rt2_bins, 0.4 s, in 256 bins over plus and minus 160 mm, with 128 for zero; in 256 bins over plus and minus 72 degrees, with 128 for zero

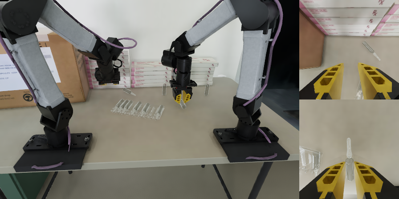R 210 -134 44, -2 -2 -100, 5 -100 2, 17. L 314 185 93, 66 7 -75, 9 -100 -1, 32. Camera -454 42 411, 88 -5 -47, -5 -100 0

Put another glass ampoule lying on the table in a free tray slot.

0 128 128 127 127 129 193 250 128 128 128 128 128 128 167
